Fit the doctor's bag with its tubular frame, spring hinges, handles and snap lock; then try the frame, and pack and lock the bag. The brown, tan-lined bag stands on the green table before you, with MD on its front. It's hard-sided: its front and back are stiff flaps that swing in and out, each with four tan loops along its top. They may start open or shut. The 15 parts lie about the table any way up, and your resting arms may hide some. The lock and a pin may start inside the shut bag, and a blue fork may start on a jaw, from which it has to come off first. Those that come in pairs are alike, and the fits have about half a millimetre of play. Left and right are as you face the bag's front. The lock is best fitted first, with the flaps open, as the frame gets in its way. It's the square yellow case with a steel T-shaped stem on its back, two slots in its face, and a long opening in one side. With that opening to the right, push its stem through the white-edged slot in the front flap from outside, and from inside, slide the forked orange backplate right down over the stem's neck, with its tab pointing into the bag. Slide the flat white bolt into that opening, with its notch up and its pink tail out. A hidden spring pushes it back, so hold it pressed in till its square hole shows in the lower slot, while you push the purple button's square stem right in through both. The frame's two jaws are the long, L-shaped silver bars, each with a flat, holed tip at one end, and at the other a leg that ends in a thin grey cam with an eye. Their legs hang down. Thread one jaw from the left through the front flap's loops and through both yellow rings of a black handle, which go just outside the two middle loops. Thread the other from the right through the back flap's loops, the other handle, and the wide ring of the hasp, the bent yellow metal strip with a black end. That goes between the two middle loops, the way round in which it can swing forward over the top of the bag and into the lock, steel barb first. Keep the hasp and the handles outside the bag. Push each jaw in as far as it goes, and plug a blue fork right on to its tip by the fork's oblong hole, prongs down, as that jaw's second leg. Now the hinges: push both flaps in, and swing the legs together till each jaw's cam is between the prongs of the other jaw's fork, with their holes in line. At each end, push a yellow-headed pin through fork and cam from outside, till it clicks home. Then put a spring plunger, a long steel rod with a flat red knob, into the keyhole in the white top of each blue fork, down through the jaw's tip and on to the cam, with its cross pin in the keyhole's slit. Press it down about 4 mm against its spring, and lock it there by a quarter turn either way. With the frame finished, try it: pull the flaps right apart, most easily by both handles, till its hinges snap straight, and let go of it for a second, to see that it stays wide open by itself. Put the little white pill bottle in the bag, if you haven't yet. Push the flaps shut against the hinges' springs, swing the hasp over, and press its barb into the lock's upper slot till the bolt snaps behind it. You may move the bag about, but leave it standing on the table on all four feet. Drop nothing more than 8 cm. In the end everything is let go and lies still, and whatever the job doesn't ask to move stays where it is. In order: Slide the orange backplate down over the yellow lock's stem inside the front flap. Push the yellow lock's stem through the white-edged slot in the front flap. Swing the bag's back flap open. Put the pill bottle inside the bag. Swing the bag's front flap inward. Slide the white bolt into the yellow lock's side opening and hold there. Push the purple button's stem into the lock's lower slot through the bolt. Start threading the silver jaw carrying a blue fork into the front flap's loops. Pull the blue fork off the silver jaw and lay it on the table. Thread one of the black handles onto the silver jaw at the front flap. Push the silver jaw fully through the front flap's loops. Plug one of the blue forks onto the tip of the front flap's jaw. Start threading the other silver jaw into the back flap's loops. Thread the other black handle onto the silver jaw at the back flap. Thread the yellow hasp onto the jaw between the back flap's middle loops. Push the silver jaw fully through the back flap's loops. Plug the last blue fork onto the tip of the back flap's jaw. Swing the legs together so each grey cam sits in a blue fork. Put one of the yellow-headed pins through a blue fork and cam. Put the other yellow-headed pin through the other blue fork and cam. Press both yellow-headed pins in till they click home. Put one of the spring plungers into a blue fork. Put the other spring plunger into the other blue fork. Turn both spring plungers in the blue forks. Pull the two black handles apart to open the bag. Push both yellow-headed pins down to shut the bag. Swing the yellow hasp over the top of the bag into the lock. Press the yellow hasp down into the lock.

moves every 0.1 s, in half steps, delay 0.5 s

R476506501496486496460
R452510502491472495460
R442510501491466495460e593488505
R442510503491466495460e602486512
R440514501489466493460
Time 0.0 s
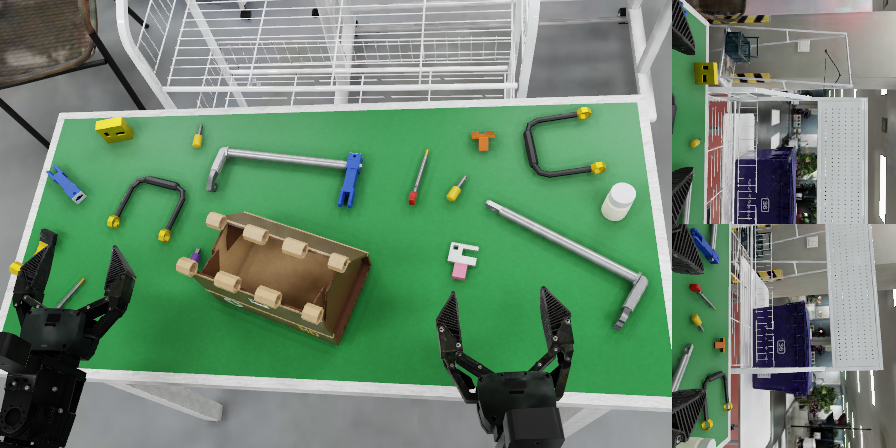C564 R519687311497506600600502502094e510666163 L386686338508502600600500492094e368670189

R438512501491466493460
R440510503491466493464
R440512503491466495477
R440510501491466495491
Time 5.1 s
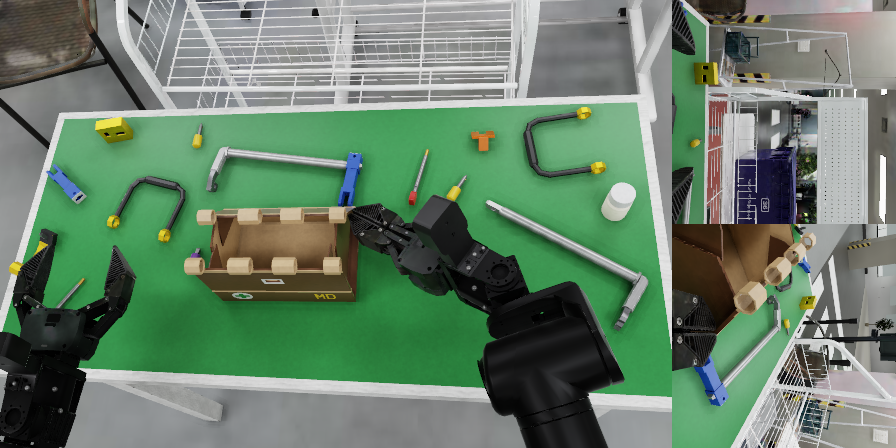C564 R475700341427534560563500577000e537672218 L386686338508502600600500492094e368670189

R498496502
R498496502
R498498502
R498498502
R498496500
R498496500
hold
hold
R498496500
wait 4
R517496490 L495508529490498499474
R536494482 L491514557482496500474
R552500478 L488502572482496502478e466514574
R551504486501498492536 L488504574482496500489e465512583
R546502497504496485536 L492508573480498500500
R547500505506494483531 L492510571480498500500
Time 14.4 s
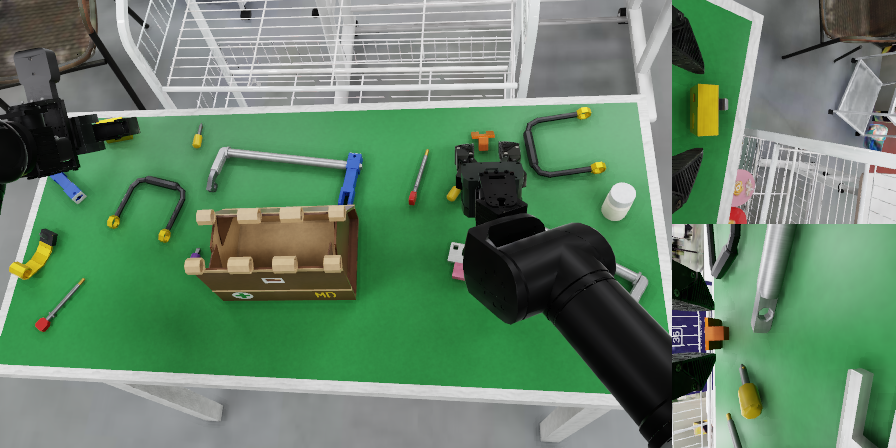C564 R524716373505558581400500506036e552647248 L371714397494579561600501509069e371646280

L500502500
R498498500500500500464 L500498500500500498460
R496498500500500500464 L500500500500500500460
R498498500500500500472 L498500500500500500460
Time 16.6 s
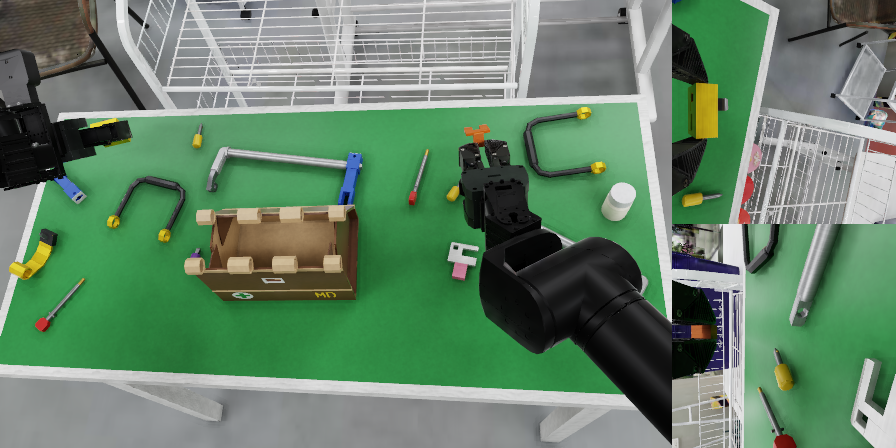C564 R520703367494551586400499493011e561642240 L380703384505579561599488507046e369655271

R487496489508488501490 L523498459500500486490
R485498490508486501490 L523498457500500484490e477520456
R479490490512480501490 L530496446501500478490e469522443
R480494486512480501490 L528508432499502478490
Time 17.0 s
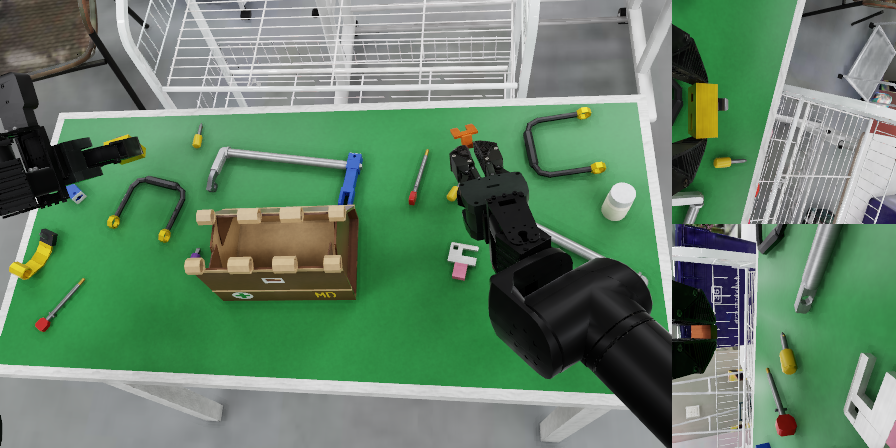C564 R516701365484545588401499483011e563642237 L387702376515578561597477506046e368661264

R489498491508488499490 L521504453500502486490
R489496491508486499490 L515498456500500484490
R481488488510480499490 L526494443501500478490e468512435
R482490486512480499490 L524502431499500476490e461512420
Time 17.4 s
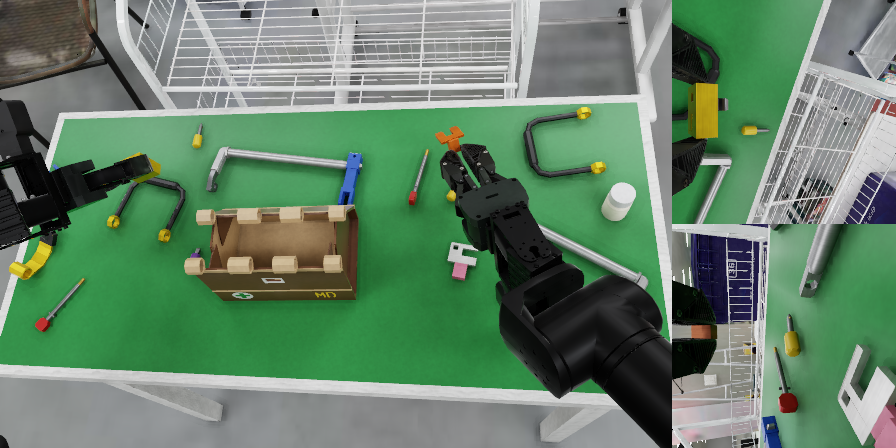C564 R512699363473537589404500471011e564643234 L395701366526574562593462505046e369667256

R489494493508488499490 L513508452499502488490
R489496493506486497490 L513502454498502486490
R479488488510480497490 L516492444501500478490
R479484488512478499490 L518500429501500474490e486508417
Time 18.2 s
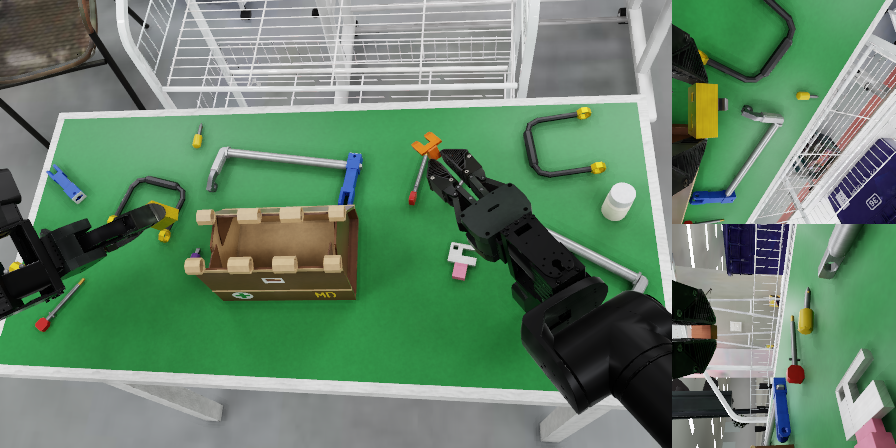C564 R504695358450525583416507447011e564643232 L406700344549562561577436503046e363673232

R487490495508486497490 L511500454498500484490e494492448
R479484488511478495490 L522492443501502476490e492488434
R479482492511478495490 L523504435499502476490
R479482490511476493490 L532502444499502474490
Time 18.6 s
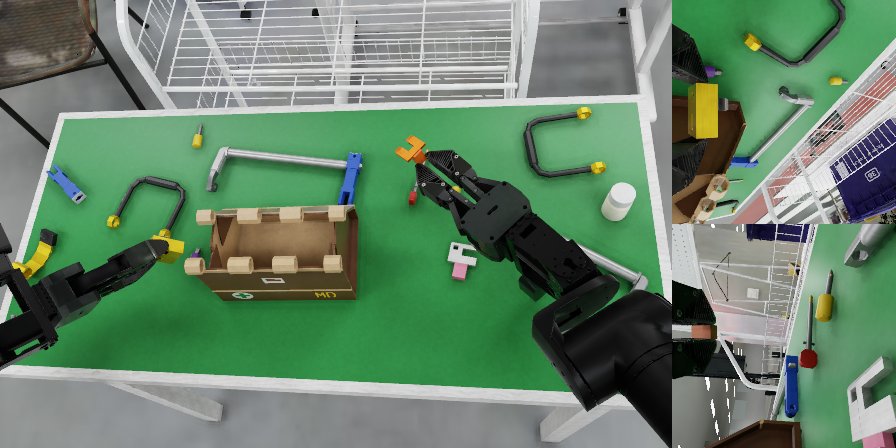C564 R500692356438520576425513436011e564644233 L410699331560552561565424502046e362674218

R475478489513472492490 L544496449500502468490
R483482494509480495490 L536498460499502476490e497486456
R481482494511480493490 L542500465497502474490e490484465
R474478487515472488490 L558496465500502468490
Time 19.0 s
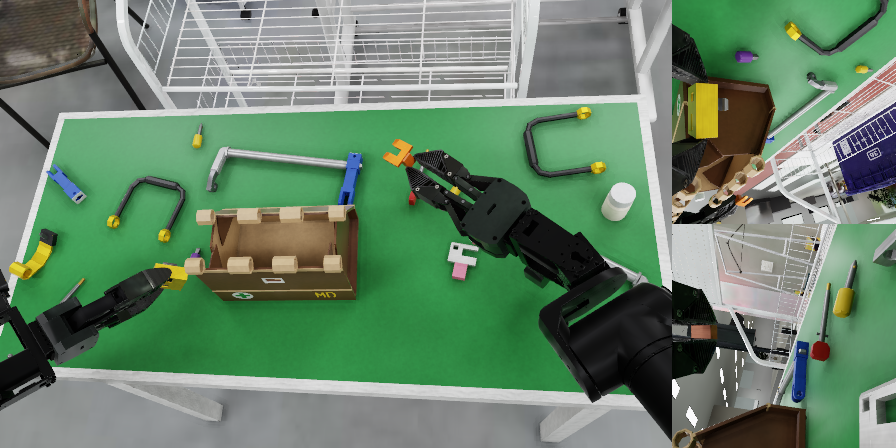C564 R496689353428517567436521426011e562644235 L414698319569541560551414500046e363673205

R483480494509480493490 L547504472499502476490
R485480496509480493490 L544502483499502474490e495496493
R474478487513472488490 L557494485500502466490e492498501
R473476491515474488490 L574504481497504474490
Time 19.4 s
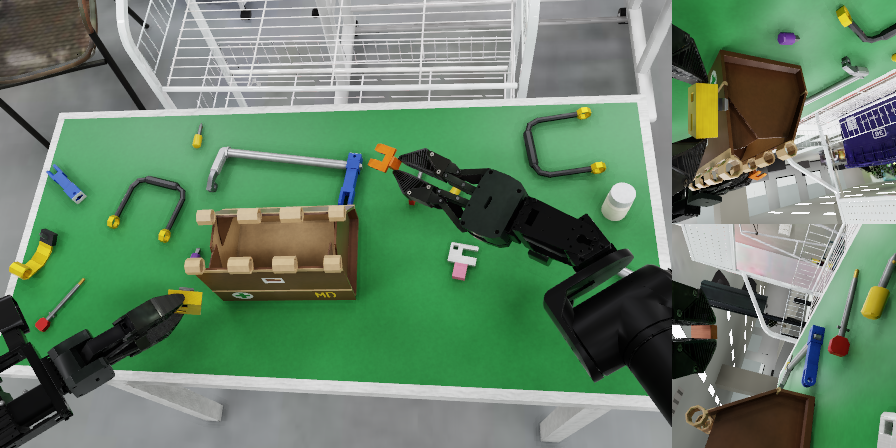C564 R491686350418516555451530418011e560645239 L422697312576525559532405499046e365672197

R481480494511478491490 L576504493498504484490
R483486492509478489490 L577492503500502486490e512510513
R490490497507488493490 L549494502499500492490e489500509
R483488494509484491490 L536498514
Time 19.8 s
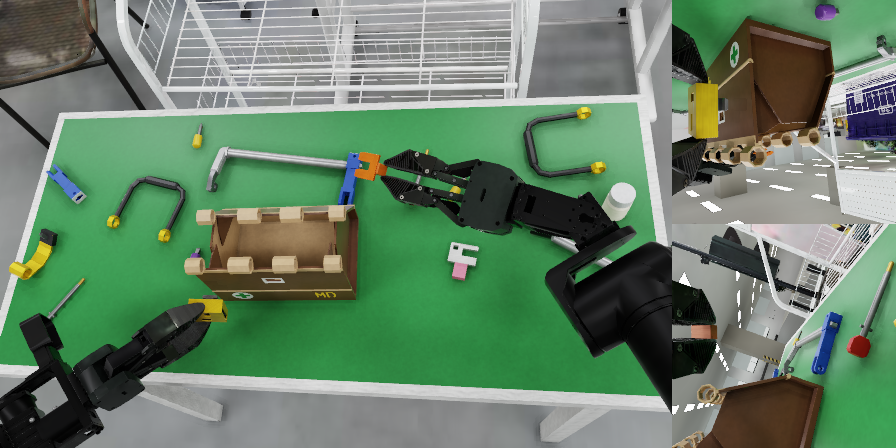C564 R486682347410519540470539413011e557644244 L433696308581507559511401498046e367672194

R474490485510472483490 L530498537
R468480488514468480490 L522494530e490506533
R473482489516470480490 L507496509e474496517
R472486485514470480490 L502502496
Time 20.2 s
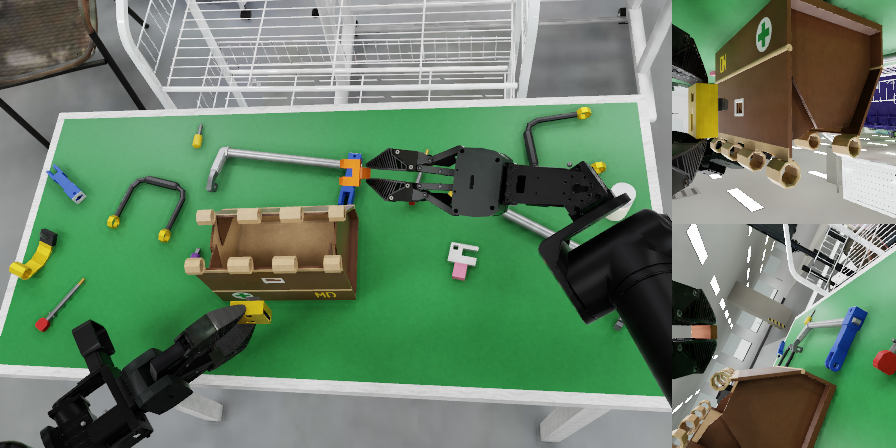C564 R482679346407522529484546413011e553643250 L446696307582501558502400499046e370674197

R472486485514470480490 L504498498
R472486487514470478490
R472488487513472476490 Le481494506
R472488487513472474490 Le477494507
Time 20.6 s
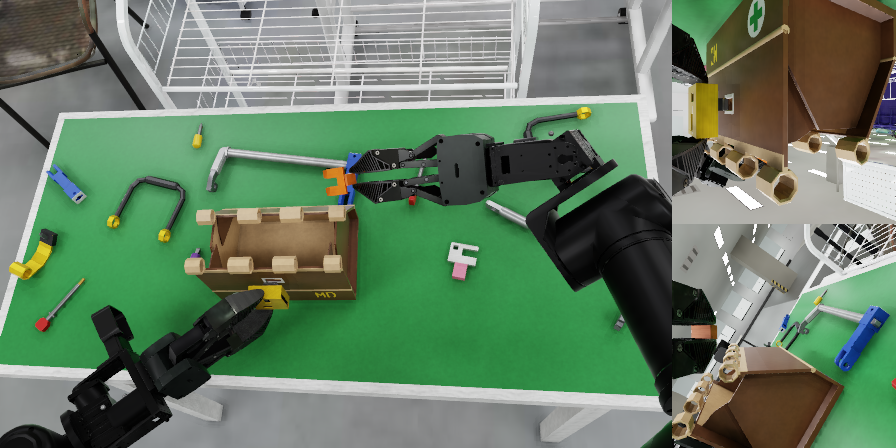C564 R477677342406533511510554417011e549640257 L450696312582501558502400499046e368674200

R472492485513472474490
R470492485513472474490 L502496498
R474494485511474473490 L500496500
R472492485513474472490e477450531 L500496500
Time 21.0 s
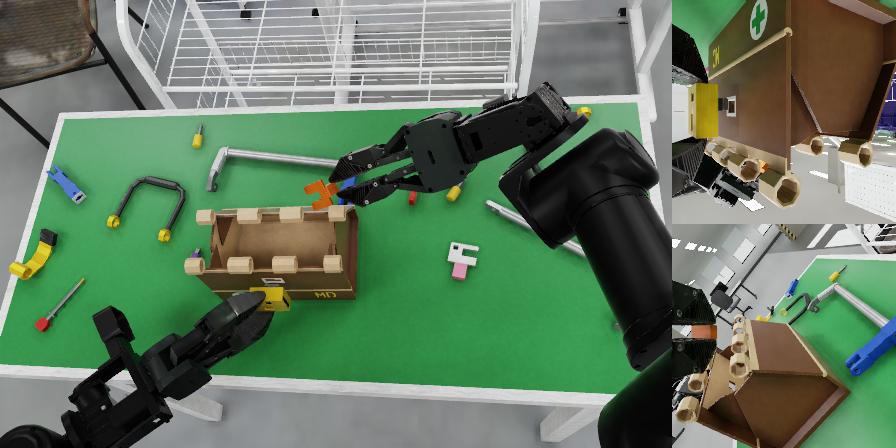C564 R471675338412548495535558426011e543636264 L450696312581501558502400499046e366674201

R470492485513474474490e473444531
R474496485513472470490 Le487496506
R474498485513474470490 Le487496506
R474496485513476470490
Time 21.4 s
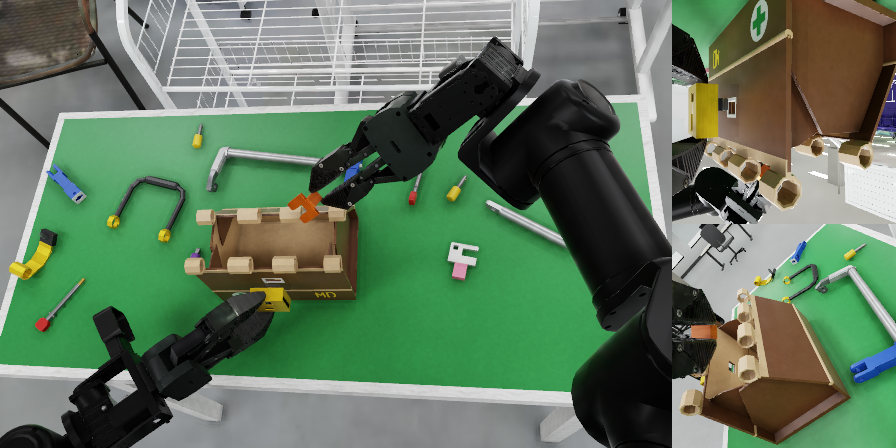C564 R466674335425564484560554441011e538629271 L450696312582501558502400499046e364673202

R476498485512478468490e472442521
R472498485512478468490e468434520
R478500486514480466490
R478500484514480466490
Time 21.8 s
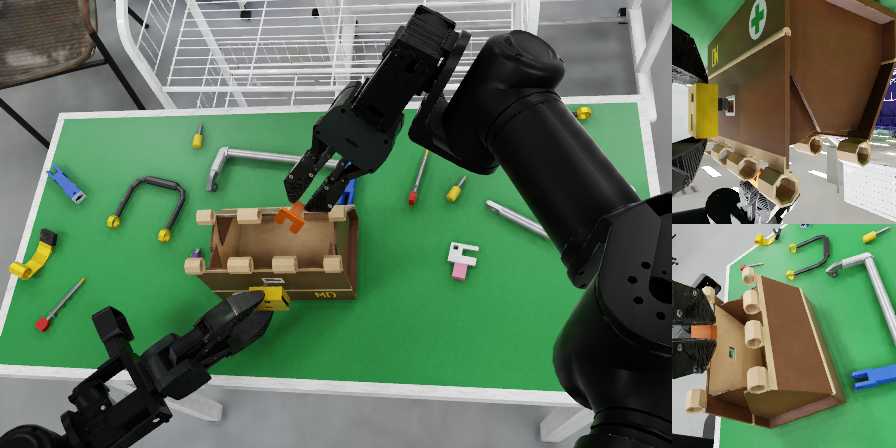C564 R461673332443579478579545458011e532620276 L450696312582501558502400499046e363673202

R476498485512478466490
R474498487510480469490e445444512
R479500488511484473490e449442508
R496500496509488477490
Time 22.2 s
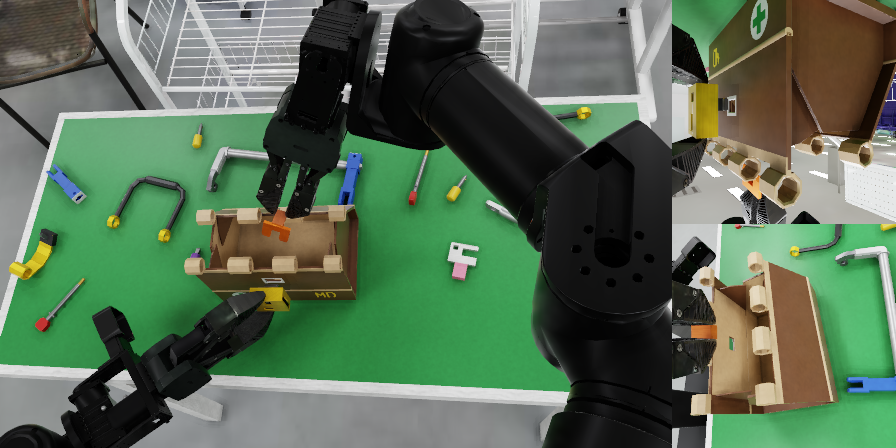C564 R456673329466592479592528474011e525610280 L450696312582501558502400499046e362673202

R496506496507492487490
R496512498503496492490e480476500
R496514498503496494490e476472499
R502514500503496492490
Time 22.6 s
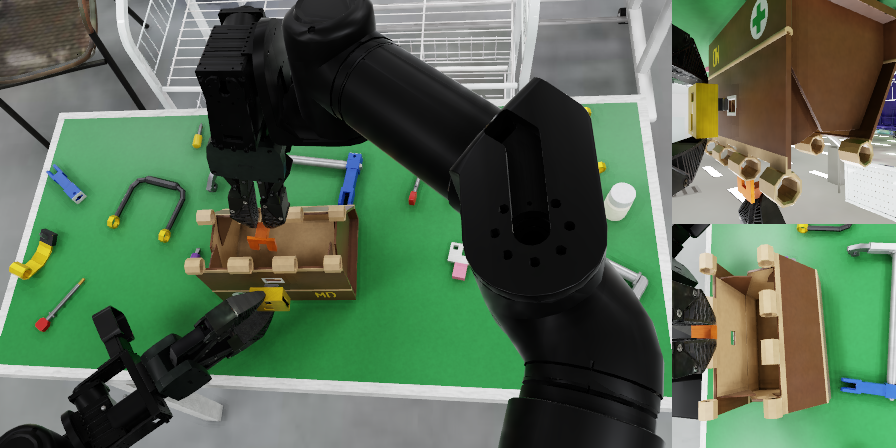C564 R451673326489598483599509489011e516602282 L450696312582501558502400499046e362673202

R502514498503496492490
R498508498 Le491498505
Re492490499 Le491498505
hold
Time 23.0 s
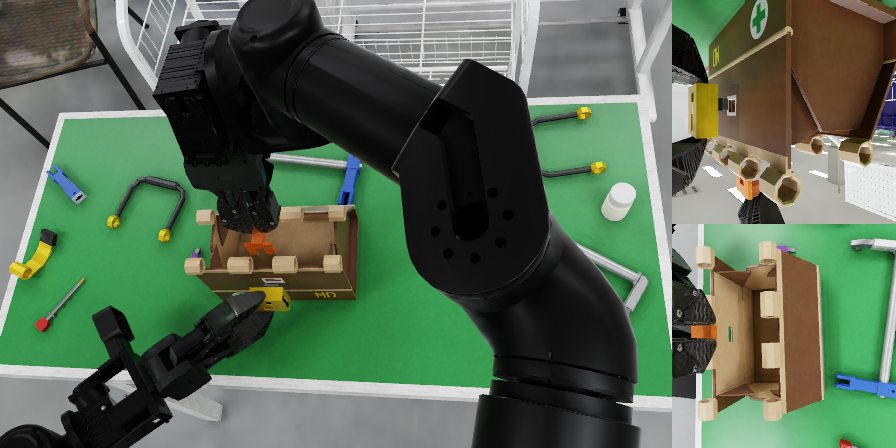C564 R449675325496599486600503493011e511597282 L450696312582501558502400499046e362672202

hold
hold
hold
hold
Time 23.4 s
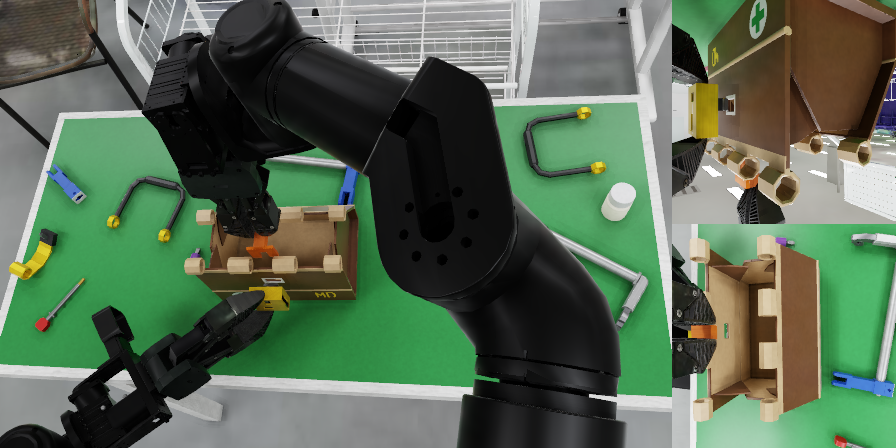C564 R449677325499599487600500495011e509595282 L450696312582501558502400499046e361672202

R498520500498502504490 L500500500502502498490
R496538502499502506490 L500498500
R504532502
R502526500498502502490 L500504502
R498526502 L500504504
R502530500496502502490e490510501 L500504504
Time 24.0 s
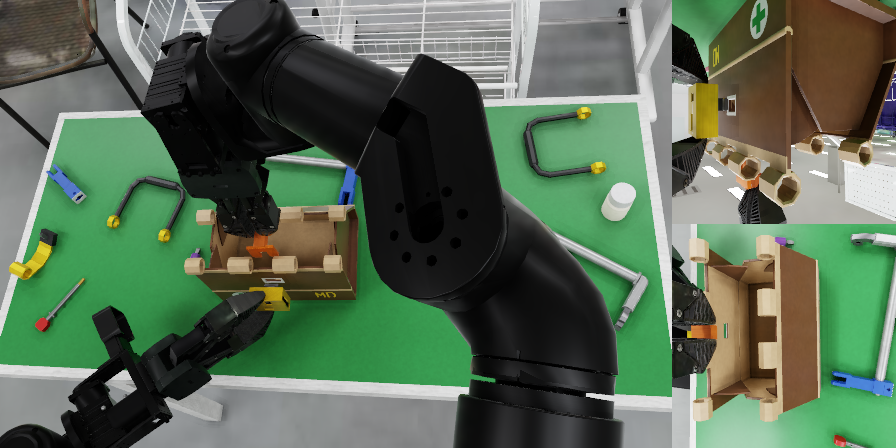C564 R448677325498599487600501494011e509595282 L450695312582500557501400498046e361672203

R500520500
R506512501 L500504504
R502508496 L501504506
R501508494 L501502508
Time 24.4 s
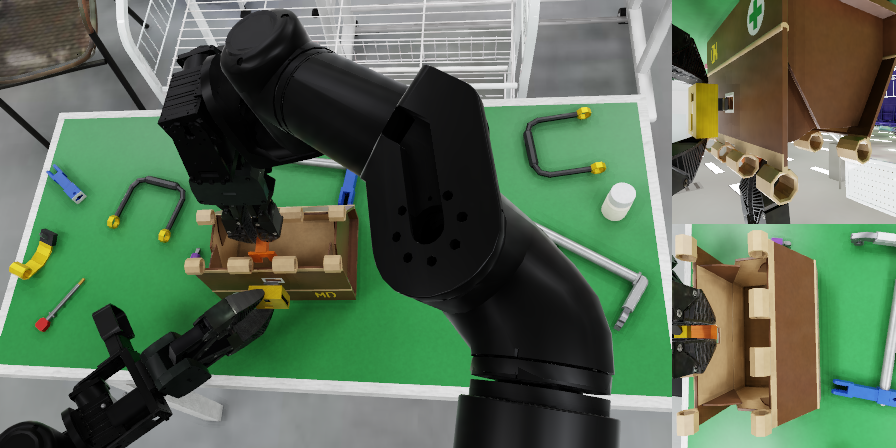C564 R449684326496599486600503493011e508598283 L450695313582499557500400498046e361672204

R502504498 L501502508
L501500510
L499500512
L499500512
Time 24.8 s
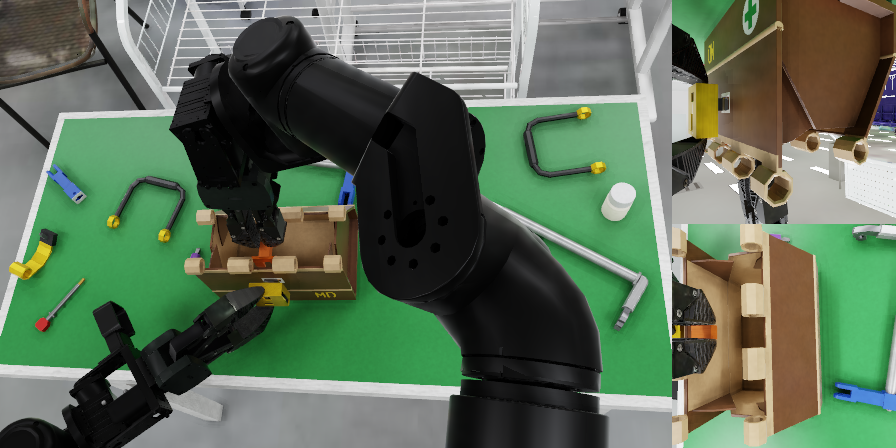C564 R448687325495599485600504493011e507599283 L450695313582499557501400498046e361673205

L499500510
L501500506
hold
hold
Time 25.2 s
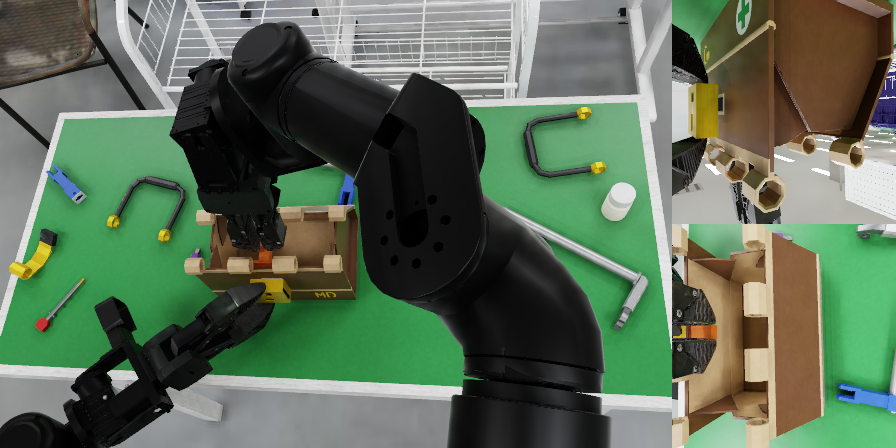C564 R448687325495599485600504493011e508599283 L450696315582500557501400498046e361673206

hold
hold
hold
L498500502
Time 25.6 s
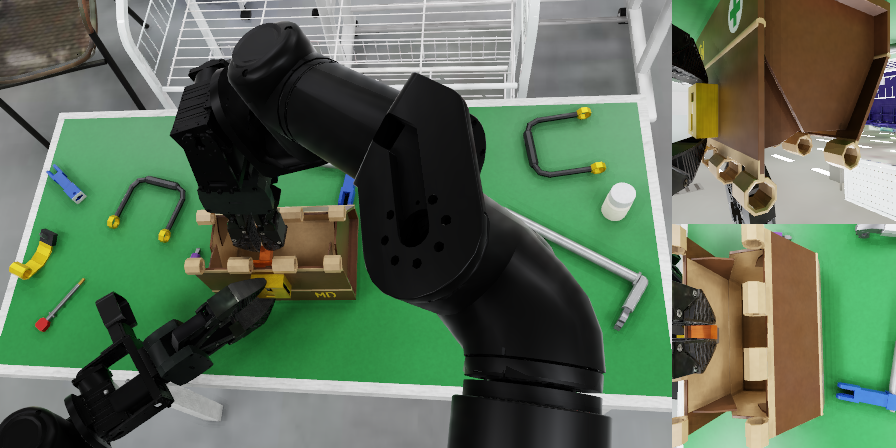C564 R448687325495599485600504493011e508599283 L450696316582500557501400498046e362673208

L498500504
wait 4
R500498498500500502490
R499498494498500504490
R499498492
R497500490
R495498494
R498498496
R498498496
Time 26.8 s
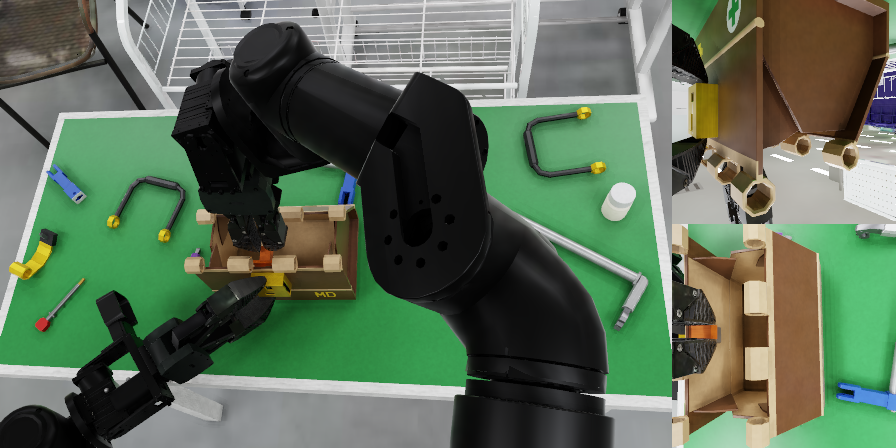C564 R449687325494599485600505493011e509599283 L450696317582500557501400498046e362673208

R498500496
R496500496
R496500496
R498500496
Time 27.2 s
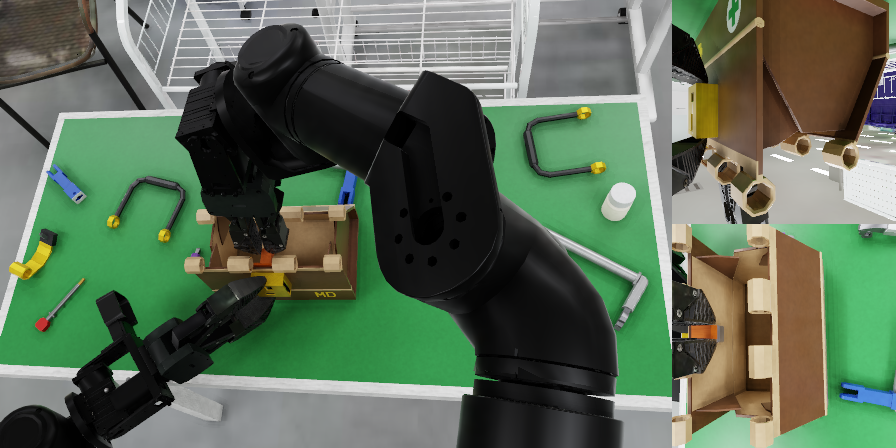C564 R449687324494599485600505492011e510599283 L450696317582500557501400498046e362673208

R498500496
R496500496
R496500496
R498500496
R496500496
R496500496
R498500496
R498500496
R496500496
R496500496
R496500496
R496500496
R496500496
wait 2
R498502500
R498504500
R498506500
R500508500502500500490
R500510498504500500490
R502510498504500500490
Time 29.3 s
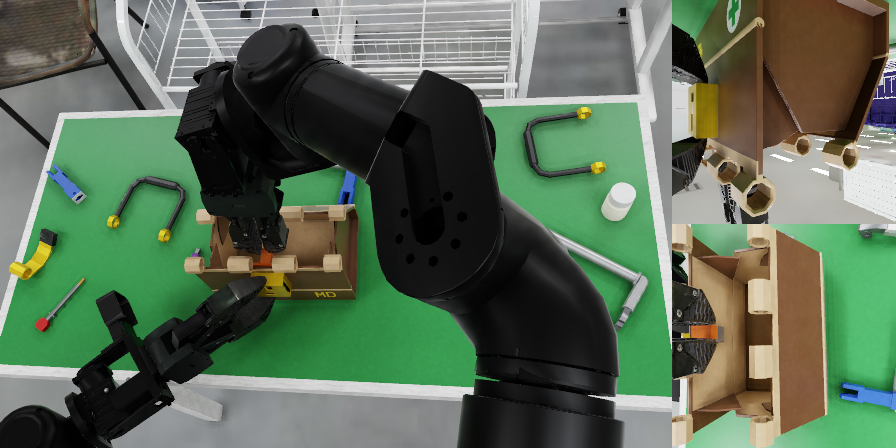C564 R449687324493599485600505493011e510599283 L450696317582500557501400498046e362673208

R504512498504500500490
R504516498504500500490
R506514495
R509512495
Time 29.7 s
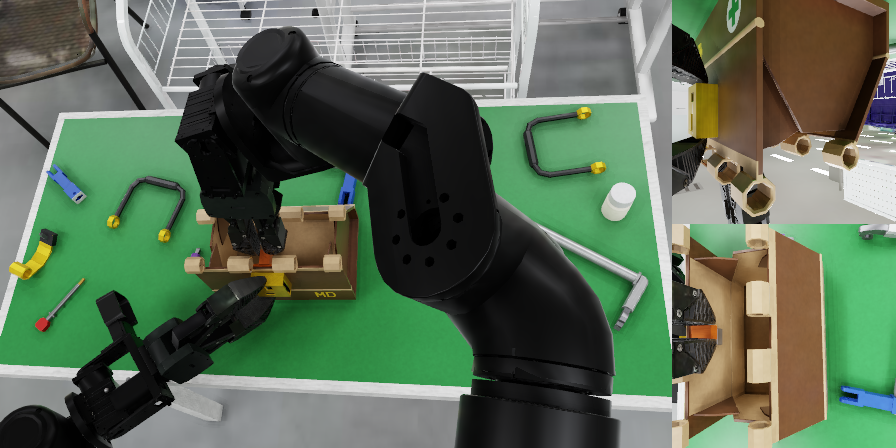C564 R448688324493599486600506493011e510599283 L450696317582500557501400499046e362673208

R509512495
R509512495
R509512495
R509512495
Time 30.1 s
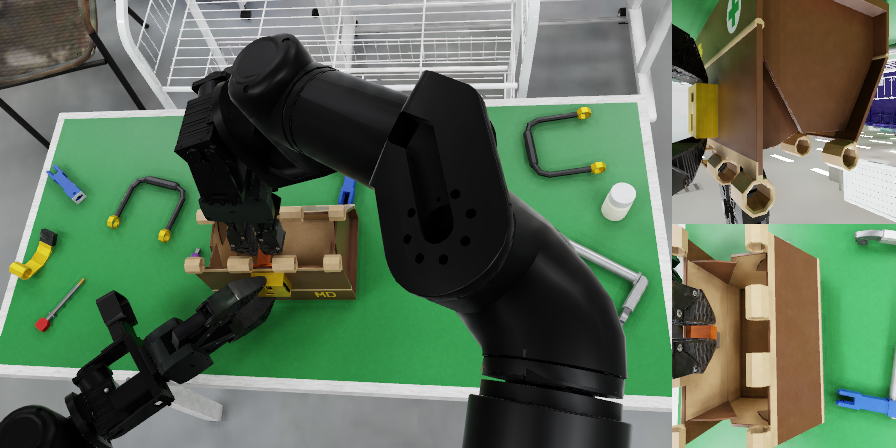C564 R447689324492599489599507493010e511598282 L450696317582500557501400499046e362673208

R509512495
R509512495
R512504499
R512498501496498496490
R513492505494498497490
R507488507494500499490
R505492507
R501496508
R503498506
R502498504
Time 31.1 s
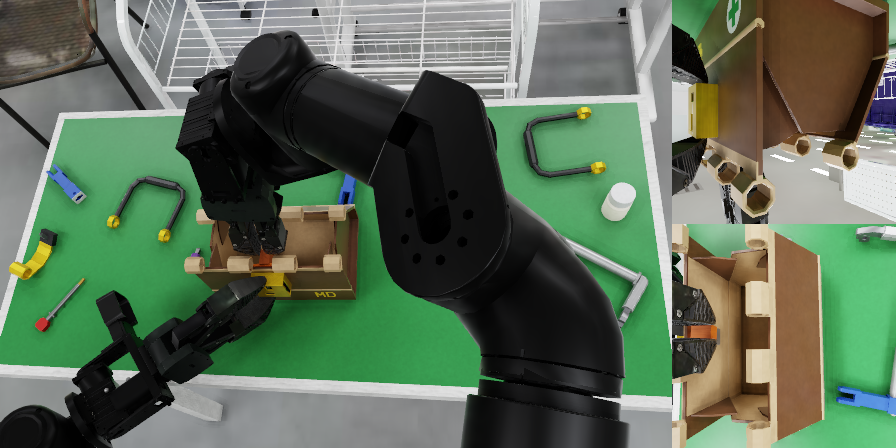C564 R448688324493599487600506493011e510598283 L450696317582500557501400499046e362673208

R502498504
R502498504
R502498504
R502500504
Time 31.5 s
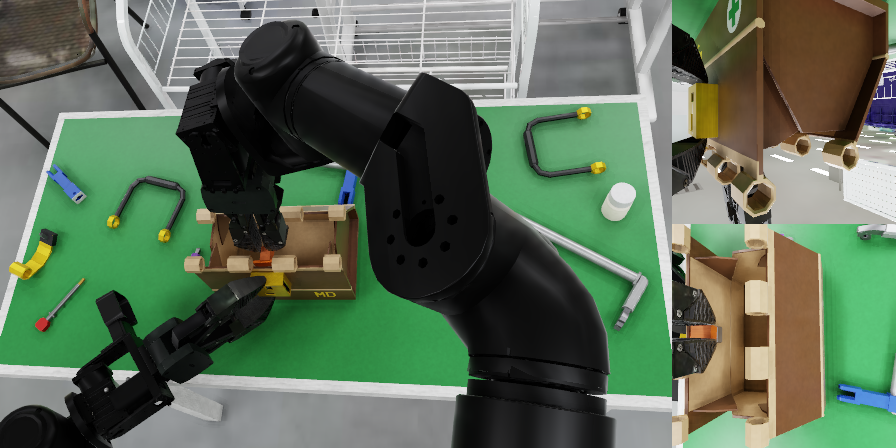C564 R448687325493599484600506493010e508599283 L450696317582500557501400499046e362673208

R502500504
R502500504
R502500502
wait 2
R504498504
R504498504
R502500504
R502500504
R502500504
R502500504
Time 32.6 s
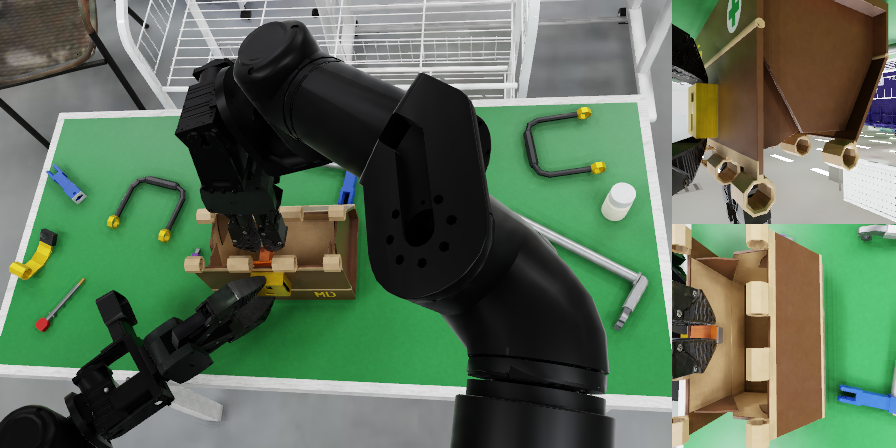C564 R448687324493599484600506493010e508599283 L450696317582500557501400498046e362673208

hold
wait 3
R500500498
R497502494498500502490
R499502492
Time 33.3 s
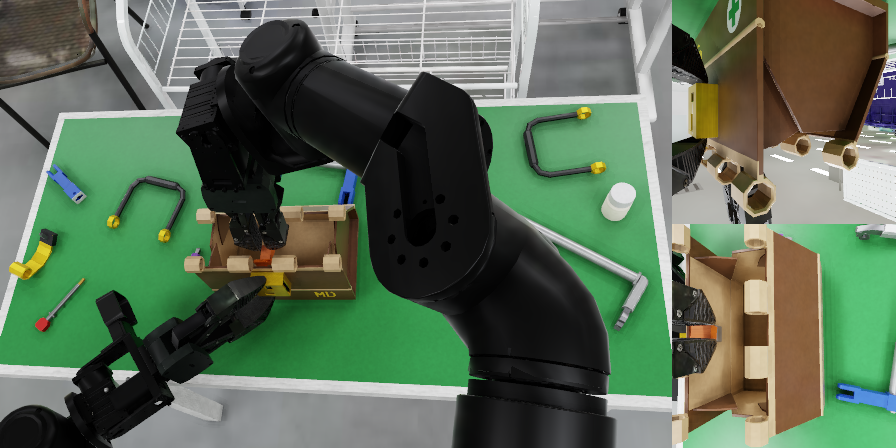C564 R449687325494599485600505493010e509599283 L450696317582500557501400498046e362673208

R499502492
R499500494
R499500494
R499500494
R500500496
R498500496
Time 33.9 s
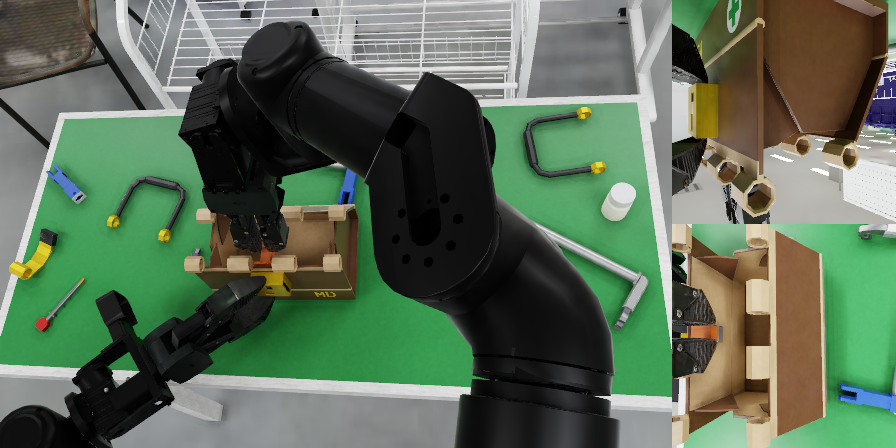C564 R449687324493598484600506493010e509599283 L450696317582500557501400498046e362673208

R497500494
R497500494
R499500494
R500502496
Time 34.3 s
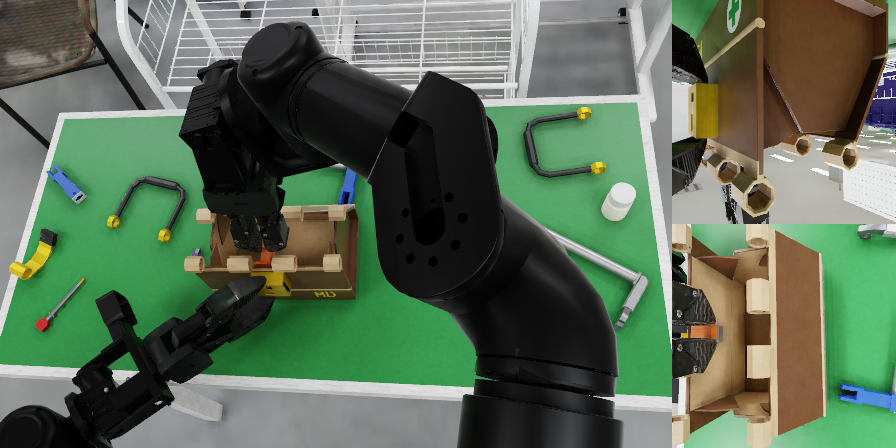C564 R449687324492599485600506492010e510599283 L450696317582500557501400498046e362673208

R498504498
R498506498502498500490
R500510496
R502510496504500500490
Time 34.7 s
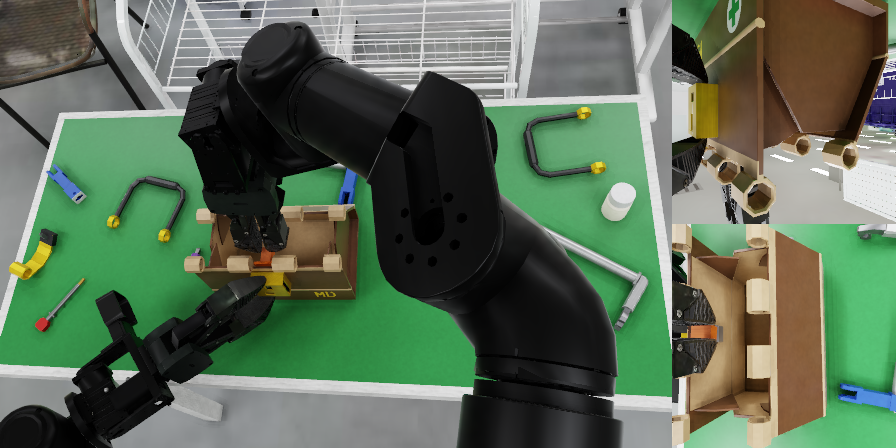C564 R449687324493599485600506492010e510599283 L450696317582500557501400498046e362673208

R502512496
R503512494504500500490
R503514494
R504508496
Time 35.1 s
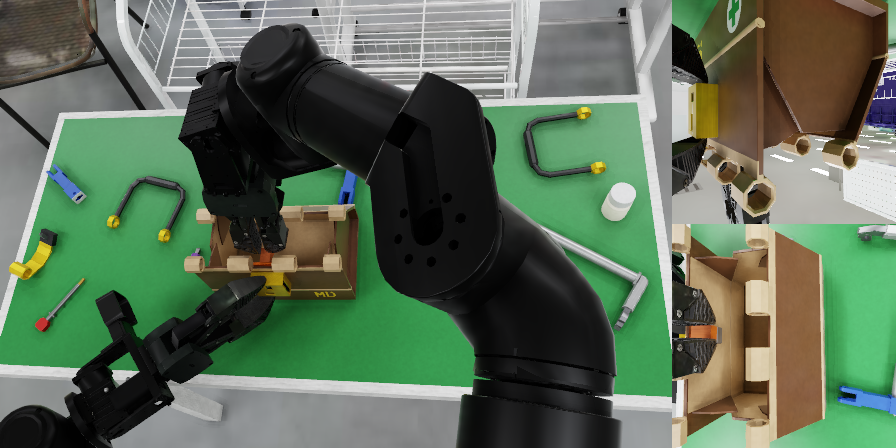C564 R448688324492599486600507493010e510599283 L450696317582500557501400498046e362673208

R504506496
R504504496
R504504496
R504504496
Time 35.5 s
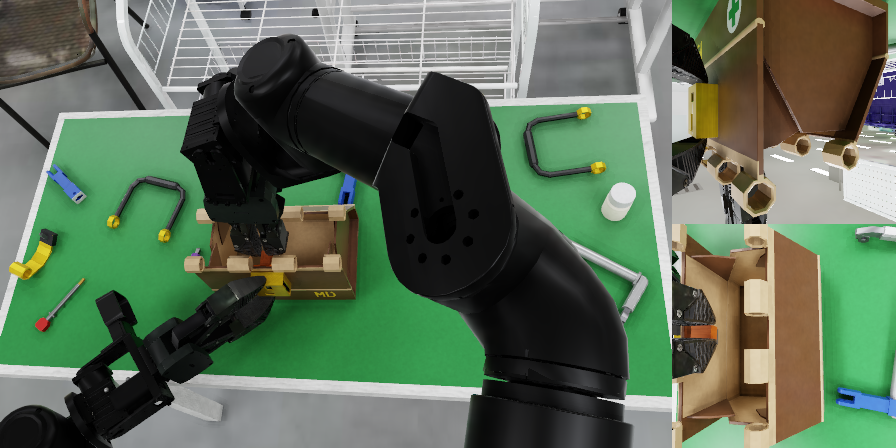C564 R448690324492599489599508493010e511598282 L450696317582500557501400498046e362673208

R504504496
R504504496
R504504496
R502504496
R502504496
R502508496
R502512496
R502516496
R502516496
R502516496502500498491
R502518496
R502516496
R501514494
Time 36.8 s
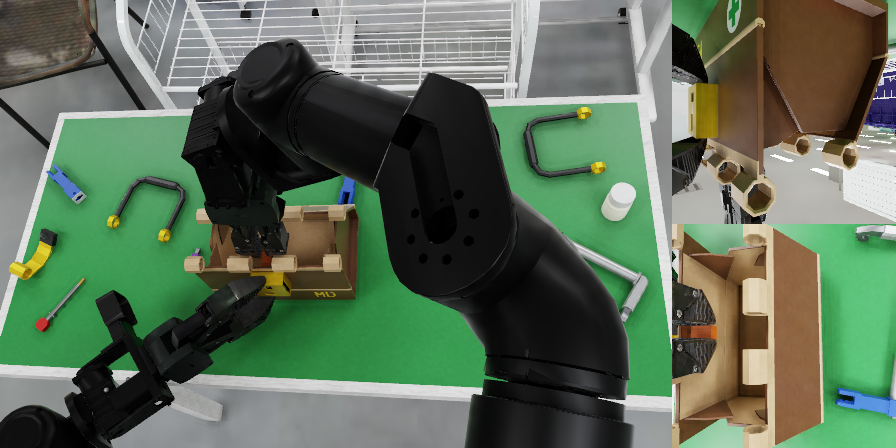C564 R448691324492599489599507493010e511598282 L450696317582500557501400498046e362673208

R501514494
R501514494
R501514494
R501514494
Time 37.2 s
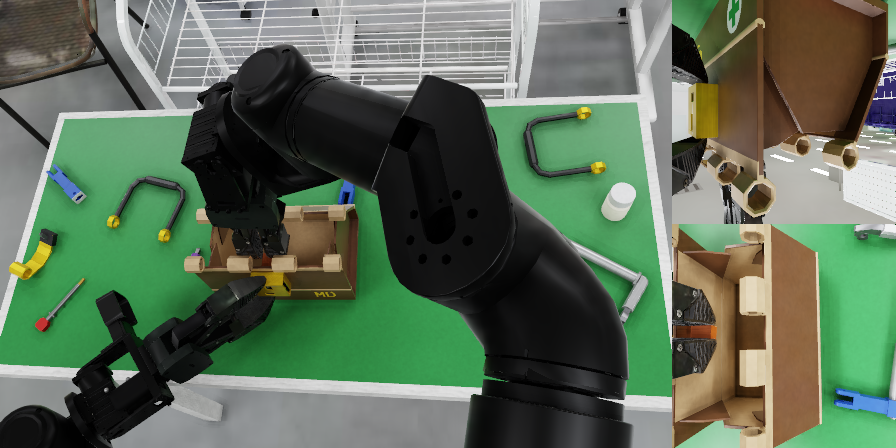C564 R448692324492599490600507493010e512599282 L450696317582500557501400499046e362673208

R501514494
R501514494
R503508490
R502504486
R502510486
R502516486
R502518486
R502518486
R502516486
R502516486
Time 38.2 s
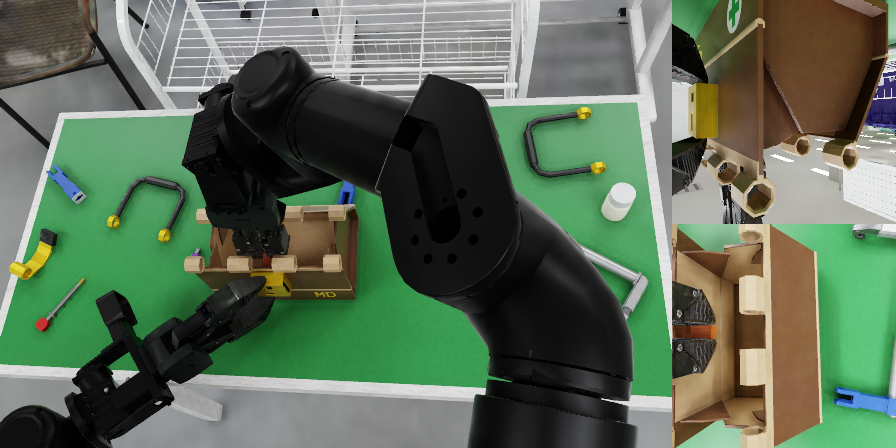C564 R448692324492599491599507492010e512598282 L450696317582500557501400499046e362673208

R502516486
R502516486
R502516486
R502516486
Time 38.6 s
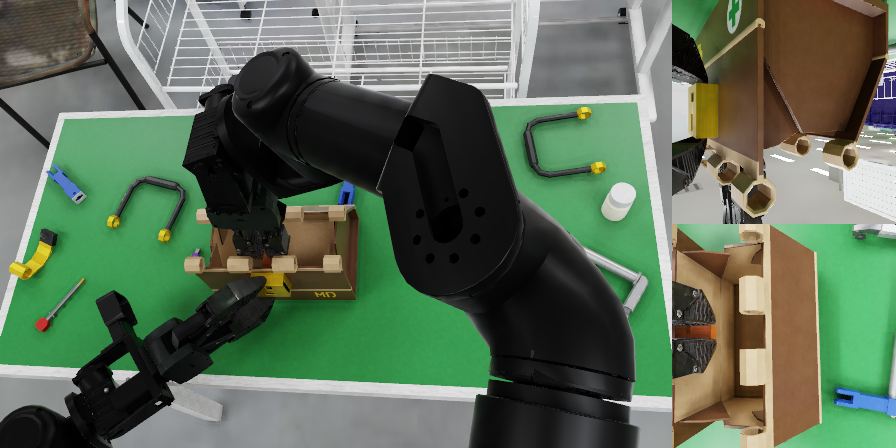C564 R448692324492599491599507492010e513598282 L450696317582500557501400499046e362673208

R502516486
R502510484498498500490
R502504480
R502508480
R500512482
R500516482
R500520482
R500520482
R500518482e494498501
R500518482e494498501
